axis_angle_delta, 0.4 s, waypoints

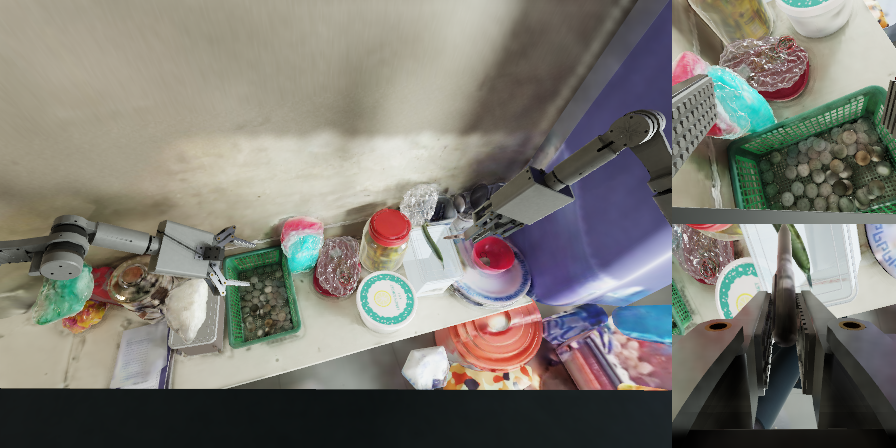R 460 -312 343, 5 36 -93, -11 -93 -36, 11. L 404 195 299, 18 -68 -71, -95 6 -30, 79. Base. Head 0 54. Camera 61 1 943, 58 0 -82, 0 -100 1

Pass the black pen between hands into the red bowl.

right position: -1.1 -5.3 0.9; rotation: -0.96 -0.17 -0.22 5.8; gripper: 0.0
left position: 0.0 0.0 0.0; rotation: -0.02 0.87 0.49 0.2; gripper: 8.0
base: 0.0 0.0 -0.2
head: 0.0 -0.1
